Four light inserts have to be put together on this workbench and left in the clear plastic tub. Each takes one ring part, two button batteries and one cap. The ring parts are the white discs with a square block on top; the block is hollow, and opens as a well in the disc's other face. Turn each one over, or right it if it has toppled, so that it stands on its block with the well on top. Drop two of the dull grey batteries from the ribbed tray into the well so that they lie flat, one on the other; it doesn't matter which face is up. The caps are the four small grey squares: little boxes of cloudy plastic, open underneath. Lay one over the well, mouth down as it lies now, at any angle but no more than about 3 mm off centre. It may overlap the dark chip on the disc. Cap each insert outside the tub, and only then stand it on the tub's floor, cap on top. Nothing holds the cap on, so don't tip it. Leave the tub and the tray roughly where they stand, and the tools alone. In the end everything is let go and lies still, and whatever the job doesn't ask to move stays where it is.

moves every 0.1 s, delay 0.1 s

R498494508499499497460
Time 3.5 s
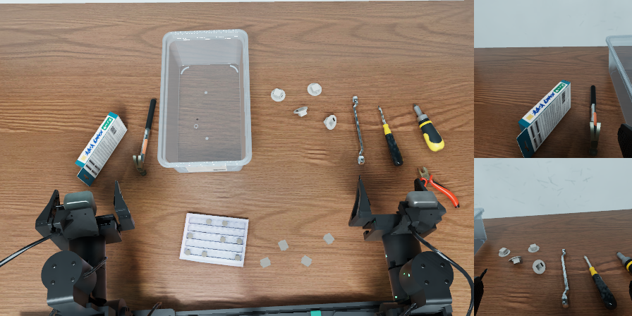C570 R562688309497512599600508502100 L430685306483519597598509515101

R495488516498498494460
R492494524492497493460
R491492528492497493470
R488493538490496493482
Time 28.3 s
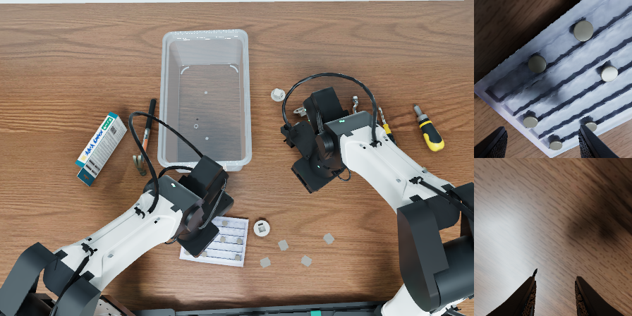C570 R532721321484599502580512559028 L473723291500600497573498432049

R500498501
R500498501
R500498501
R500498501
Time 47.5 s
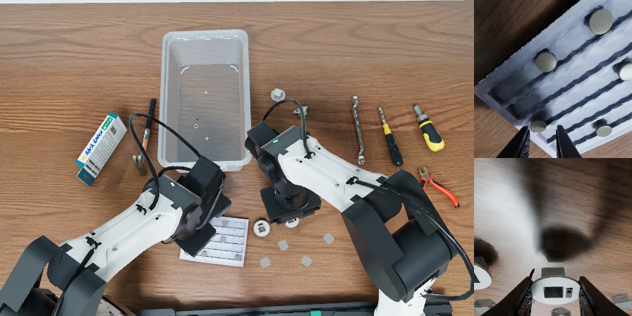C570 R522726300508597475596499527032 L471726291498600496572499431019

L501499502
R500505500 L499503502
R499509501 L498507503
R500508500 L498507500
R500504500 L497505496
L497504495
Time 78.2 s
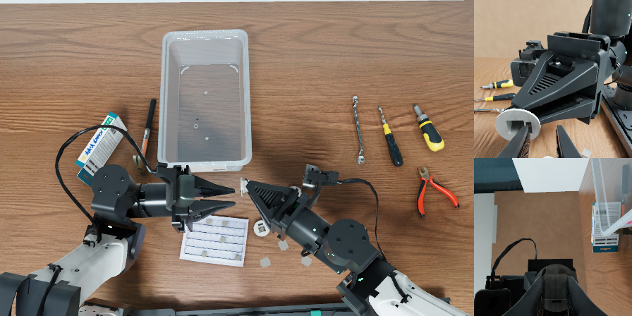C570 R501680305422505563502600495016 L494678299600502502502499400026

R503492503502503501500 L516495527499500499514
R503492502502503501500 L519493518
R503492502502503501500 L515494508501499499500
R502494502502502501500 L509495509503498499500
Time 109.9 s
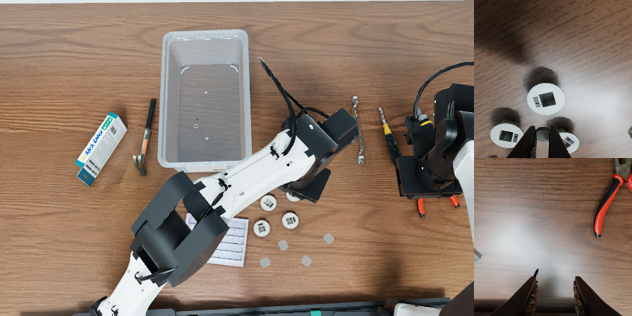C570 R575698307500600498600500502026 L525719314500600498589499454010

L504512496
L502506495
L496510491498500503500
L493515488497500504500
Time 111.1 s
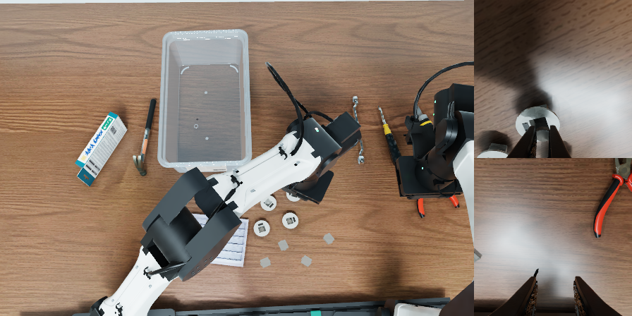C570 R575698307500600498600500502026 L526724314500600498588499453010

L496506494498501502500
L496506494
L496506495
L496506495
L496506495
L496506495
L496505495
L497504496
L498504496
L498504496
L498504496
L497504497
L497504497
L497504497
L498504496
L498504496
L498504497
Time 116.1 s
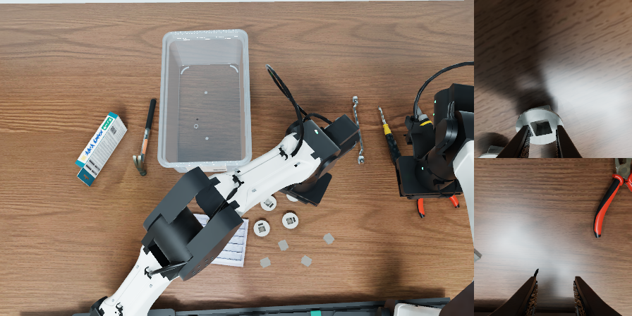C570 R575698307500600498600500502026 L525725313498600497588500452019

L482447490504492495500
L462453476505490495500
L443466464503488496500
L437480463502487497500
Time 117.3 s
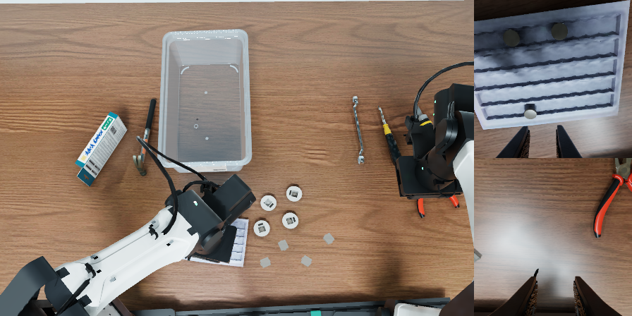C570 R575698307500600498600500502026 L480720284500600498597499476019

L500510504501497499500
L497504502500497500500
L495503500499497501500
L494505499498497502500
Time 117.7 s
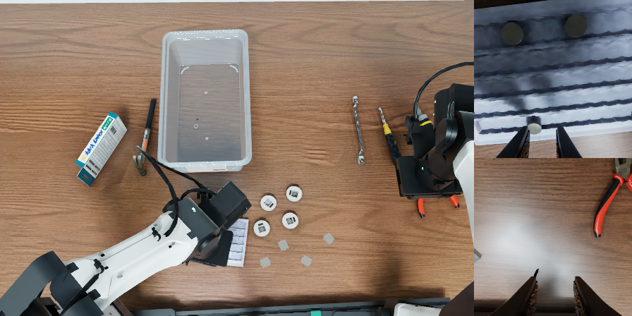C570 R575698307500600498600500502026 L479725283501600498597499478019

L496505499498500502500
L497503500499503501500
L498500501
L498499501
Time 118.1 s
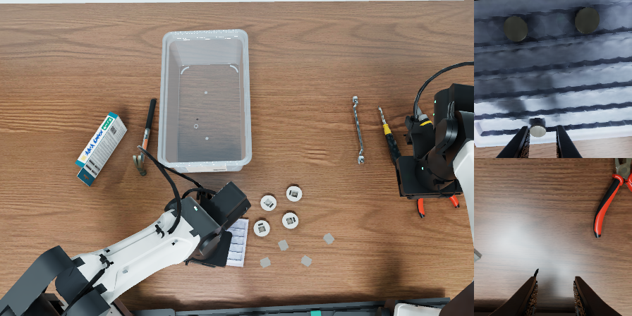C570 R575698307500600498600500502026 L479726283499600496597500477019

L498499501
L498499501
L499499501
L499499501
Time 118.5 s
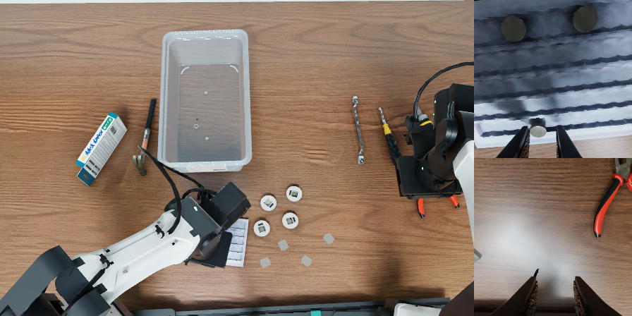C570 R575698307500600498600500502026 L478726283499600496597501476019

L499499501
L499499502
L499499502
L500498501
L500498501
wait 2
L499502501
L498505500500500500500
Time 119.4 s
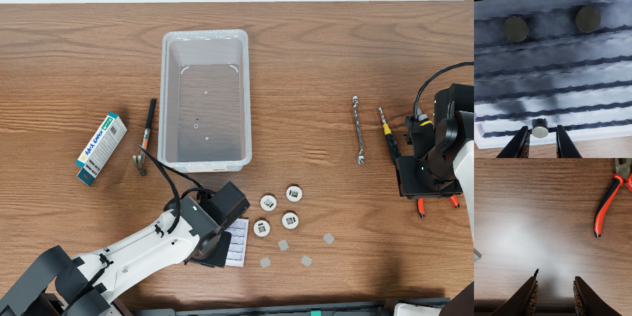C570 R575698307500600498600500502026 L478726283499600496597500476019

L498504500
L498503499
L499501500
L499500501
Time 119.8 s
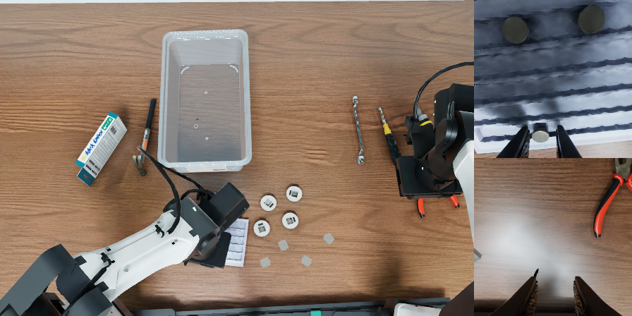C570 R575698307500600498600500502026 L478727283499600496597500476019

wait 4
L500500500500500500489
L500499500501500500489
L500499500501500500495
hold
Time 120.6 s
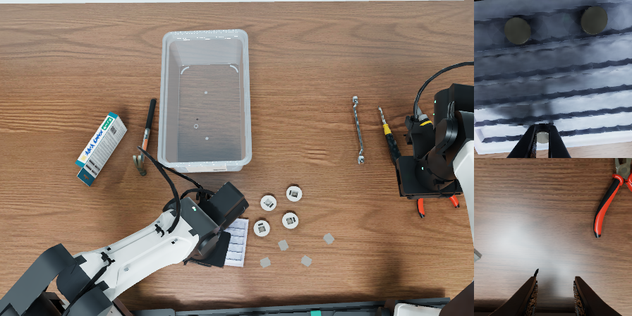C570 R575698307500600498600500502026 L478728283499600496597500476010

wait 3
L500498500
L505483505502500498500
L509468510504500496500
L516450514506498495500
L522438516506497494500
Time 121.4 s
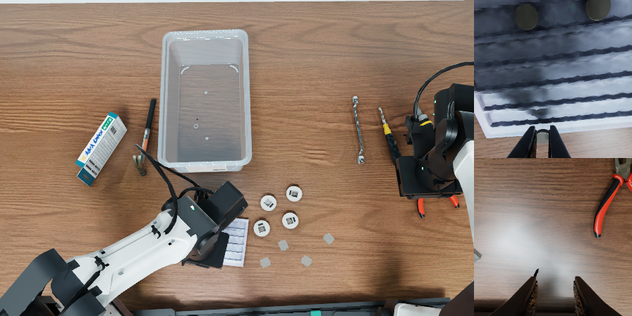C570 R575698307500600498600500502026 L477723283498600495597501476010

L540452527504497496500
L559470538503497497500
L567489541
L562498537
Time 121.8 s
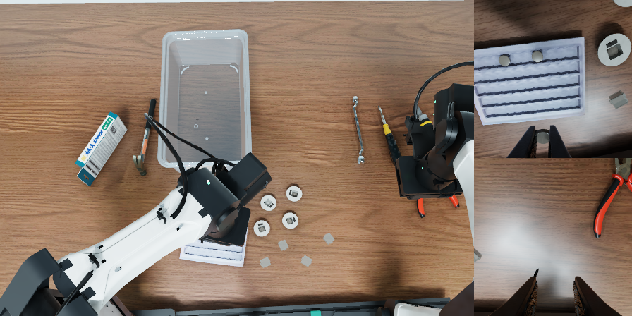C570 R575698307500600498600500502026 L490710292501600499597499477010

L558497535
L558495535
L562498537
L565503538
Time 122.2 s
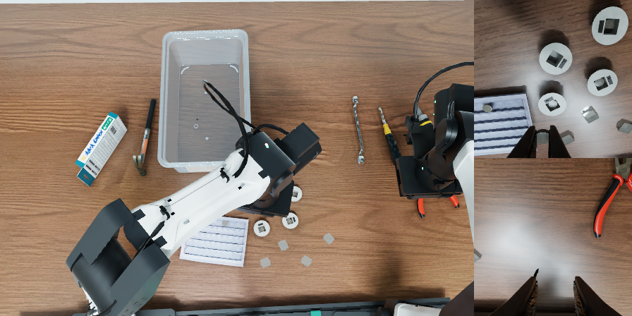C570 R575698307500600498600500502026 L509709304500600498598499478010

L558520533
L549535527502499498500
L528536513
L515530505
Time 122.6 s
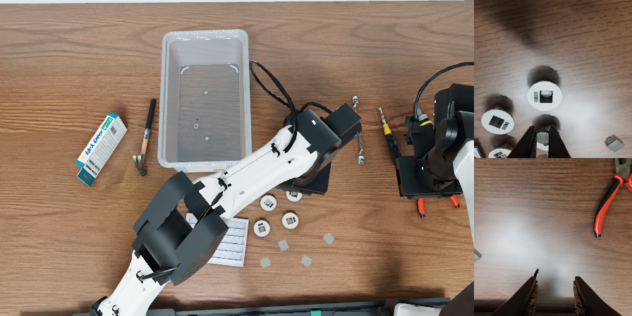C570 R575698307500600498600500502026 L526717314501600498598499479010

L507514500
L502510497
L495513494497502503500
L489517493496503505500
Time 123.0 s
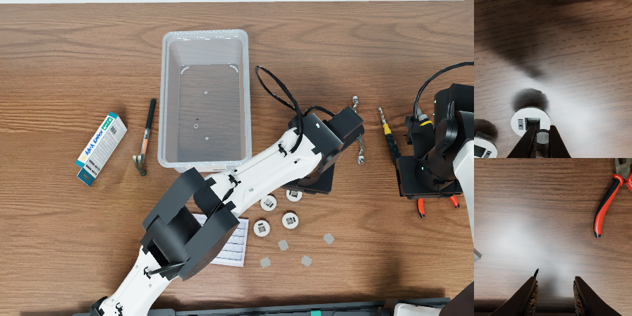C570 R575698307500600498600500502026 L528721316502600500598498479010

L490516494497503504500
L494512496498502503500
L498508497
L500506499
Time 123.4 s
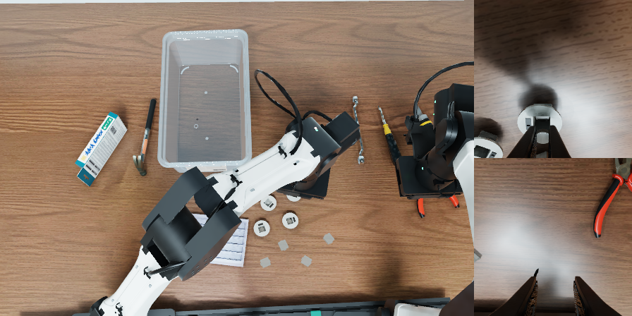C570 R575698307500600498600500502026 L526724314499600497597500477010

L499506499
L499506499
L500506499
L500505499
L500505499
L500505500
L500505500
L500505500
L500505499
L500507500
L499508501499499501500
L499508500
L499507500
L499505500
L500503500
L500504500
L500503501
L500503501
L500503501
L501503501
L501503501
L501503501
L501503501
L501503501
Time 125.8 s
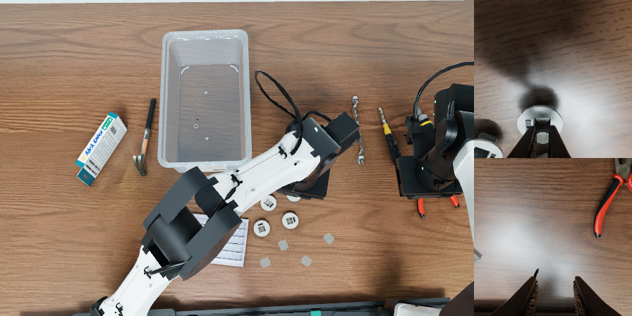C570 R575698307500600498600500502026 L525724314499600497597500477010

L501502502
L502501502
L502501502
L501501502
L501501502
L501501502
hold
L501501502
L501501502
L501501502
L502500502
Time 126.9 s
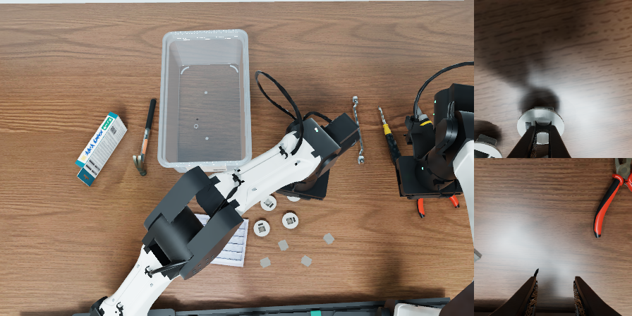C570 R575698307500600498600500502026 L525725314498600497597501477010

L502498502
L502498502
L501498502
L501498502
L504489504502500498510
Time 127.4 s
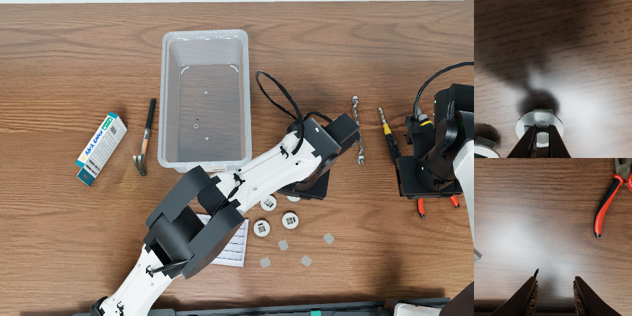C570 R575698307500600498600500502026 L526726314498600497597501477010

L507480506504500496510
L503466505504502496506
L498452502504504496500
L474458491504518496500
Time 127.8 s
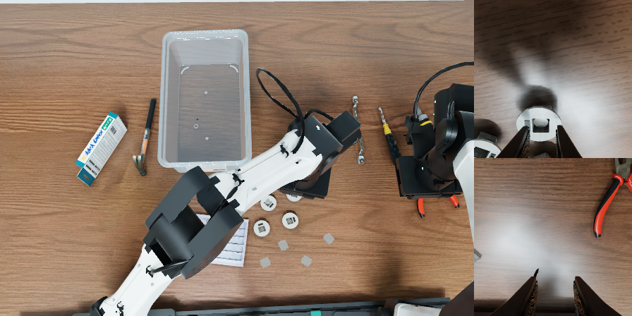C570 R575698307500600498600500502026 L525723314498600496597502477019

L453467482504531495500
L438478475503539498500
L438489475502542499500
L444495476502543499500
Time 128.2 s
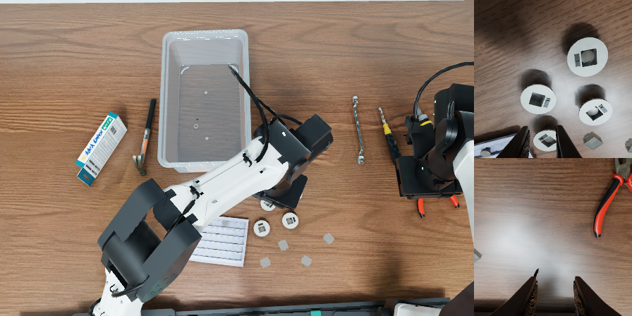C570 R575698307500600498600500502026 L510716308499600497589500454019

L445497476502543499500
L452505479502540499500
L458515482503537499500
L475520489502525499500
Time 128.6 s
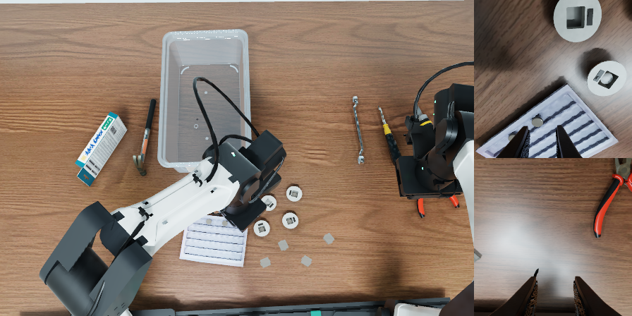C570 R575698307500600498600500502026 L493718301499600498565499424019

L488519493501515499500
L498509498501507499500
L497504497500504500500
L495507494498502501500
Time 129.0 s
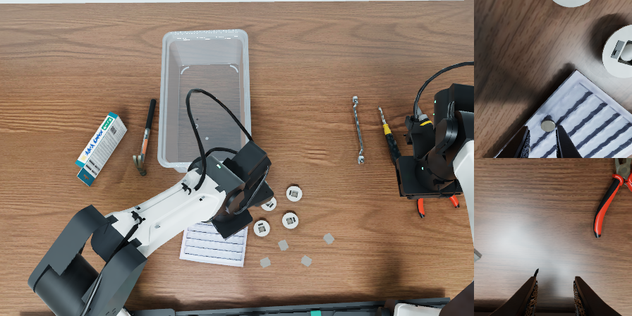C570 R575698307500600498600500502026 L489723300500600500553500415019

L494511493497502502500
L494511493497501502500
L494508494498501502500
L496504495
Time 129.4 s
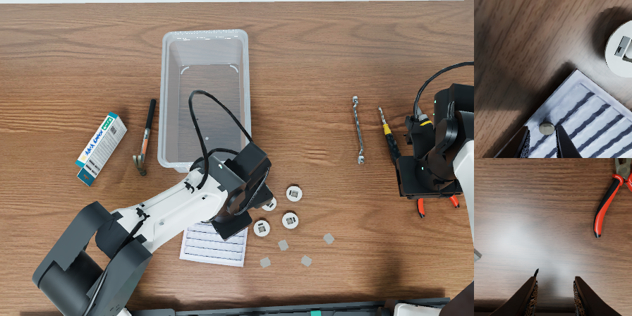C570 R575698307500600498600500502026 L489725299499600498552499415019

L496503496
L496503495
L496503495
L496503495
L496503495
L496503495
L498502497
hold
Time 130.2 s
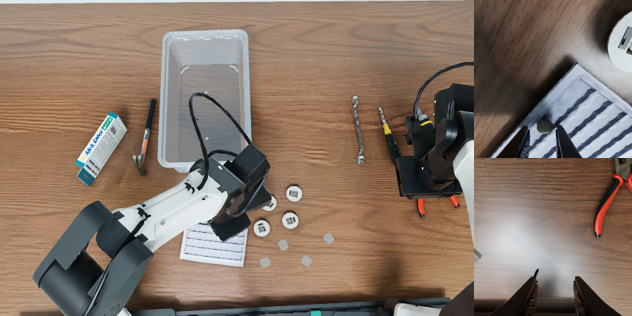C570 R575698307500600498600500502026 L488726298497600497552499415019

hold
hold
L502502501
L504505501500500498500
L503505501
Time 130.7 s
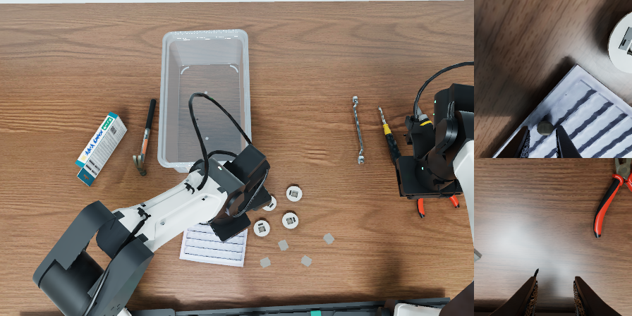C570 R575698307500600498600500502026 L488726299498600498552499415019

L501504498
L500503498
L500503498
L500503498
L500503498
L500503498
L500503498
L500502498
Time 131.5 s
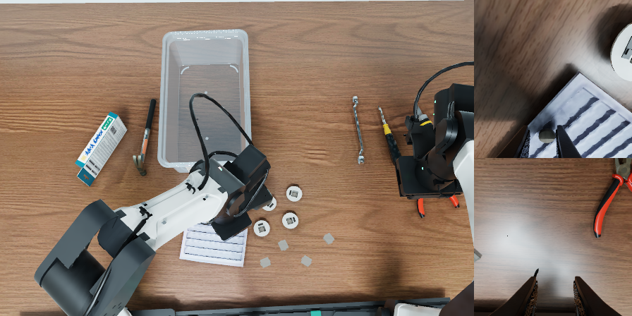C570 R575698307500600498600500502026 L488727299499600499552499415019

hold
hold
hold
L501500499499500500489
L501500499499500500489
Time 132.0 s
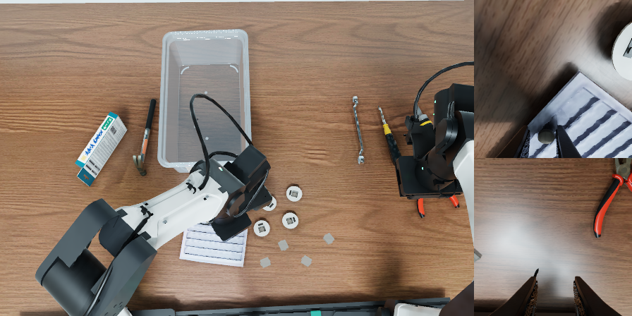C570 R575698307500600498600500502026 L488727299498600498552499415016

L501500499499500500495
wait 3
L501499500
L501498500
L507482505502500497500
L512466511504500495500
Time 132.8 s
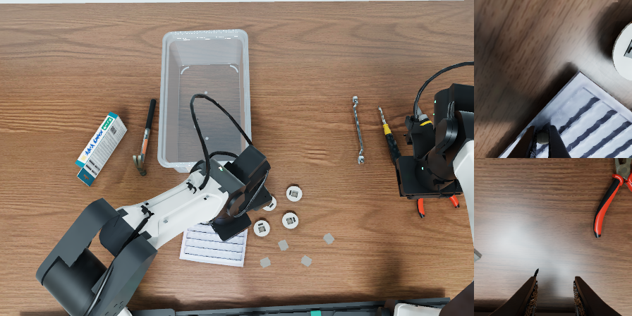C570 R575698307500600498600500502026 L488727299498600498552499415010

L523457516504498496500
L534451521505497496500
L548465527505496496500
L558484528504497498500
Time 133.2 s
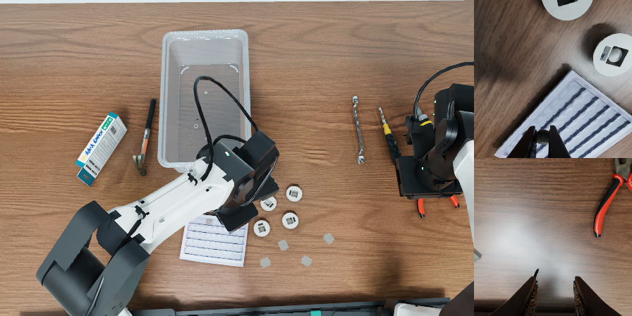C570 R575698307500600498600500502026 L493717302498600498553499415010

L558504526502497499500
L554510525502497500500
L537514517503497498500
L523516509503498496500
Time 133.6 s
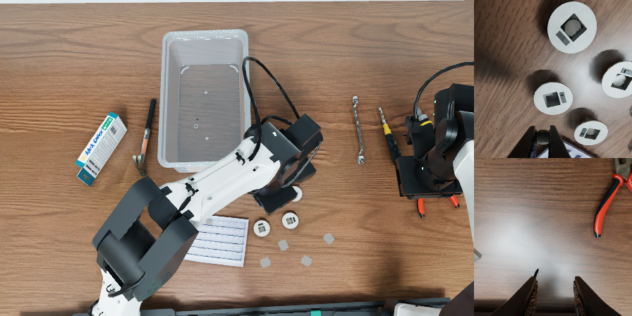C570 R575698307500600498600500502026 L510720310498600498553499415010

L511509503503498497500
L504504498
L496508491498499502500
L492511487497499504500
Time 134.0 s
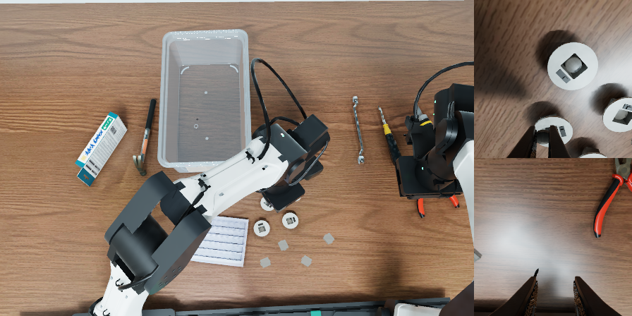C570 R575698307500600498600500502026 L513723312500600500554500416010

L492509491497501503500
L495505497499502501500
L498502499
hold
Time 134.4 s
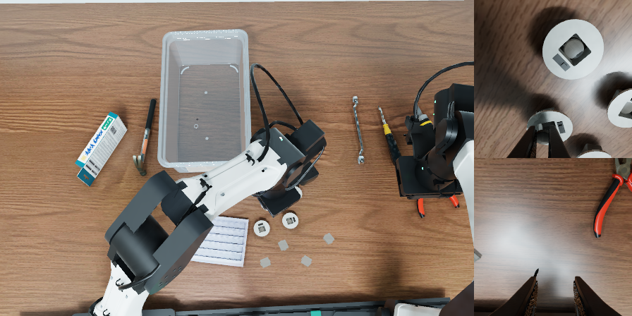C570 R575698307500600498600500502026 L511725310497600497554499416010

hold
hold
hold
hold
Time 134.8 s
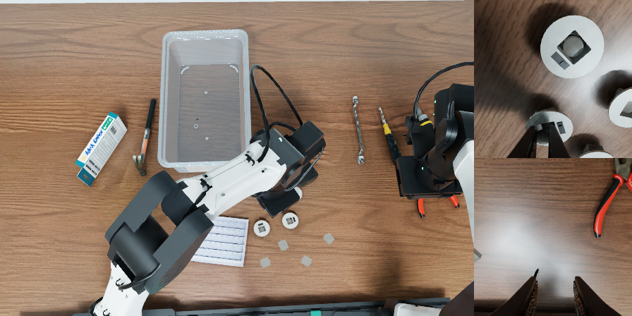C570 R575698307500600498600500502026 L511725310497600497553499415010

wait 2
L502498500500500499500
L504498499499500498500
L504498500
L503498500
L503498500
